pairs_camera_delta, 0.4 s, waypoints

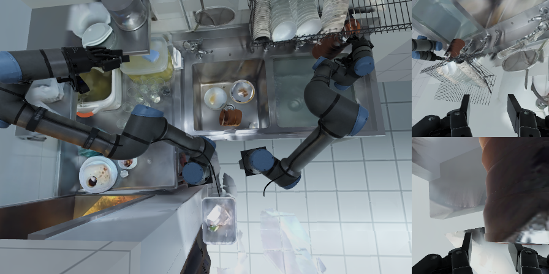R 848 -561 1111, 33 -76 56, -93 -38 3, 43. L -280 -275 674, 72 -34 60, -67 -58 46, 43. Camera 1660, -10 -15 -98

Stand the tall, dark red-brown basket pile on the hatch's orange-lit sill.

R: position x=+6 y=-14 z=+11 rotation rx=+0.0 ry=-0.1 rz=+0.0 grip=+1 | L: position x=+0 y=+0 z=+0 grip=-1
